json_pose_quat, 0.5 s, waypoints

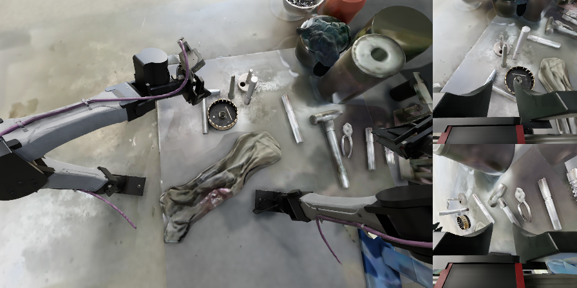R 250 -581 158, 67 18 -72, -37 -77 -53, 47. L 371 -1 168, 54 -73 -42, -79 -61 3, 51. Camera 72 -93 654, 20 6 -98, 10 -99 -4
{"right": {"position": [0.250, -0.581, 0.158], "rotation": [0.198, -0.886, 0.278, -0.314], "gripper": 0.047}, "left": {"position": [0.371, -0.001, 0.168], "rotation": [0.249, 0.760, -0.367, 0.475], "gripper": 0.051}}

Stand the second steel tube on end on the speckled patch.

{"right": {"position": [0.216, -0.674, 0.084], "rotation": [0.022, -0.932, 0.043, -0.359], "gripper": 0.041}, "left": {"gripper": 0.050}}
